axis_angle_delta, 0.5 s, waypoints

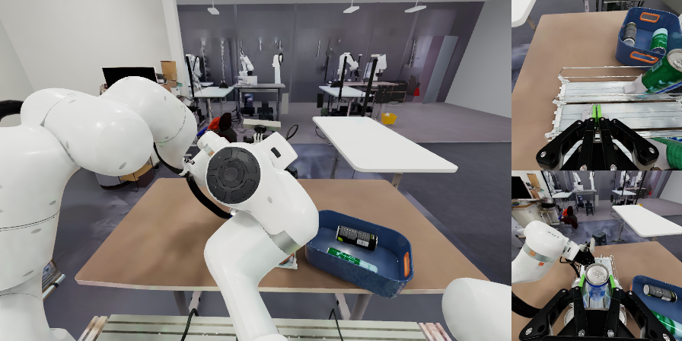R 362 4 288, 88 -11 -46, -14 -99 -3, 52. L 552 -16 69, -8 -70 -71, -99 11 0, 1. Camera -155 7 569, 88 3 -47, 3 -100 -1

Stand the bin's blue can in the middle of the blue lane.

right position: 0.4 0.4 -6.2; rotation: -0.72 -0.41 0.55 2.8; gripper: 1.2
left gripper: 0.0
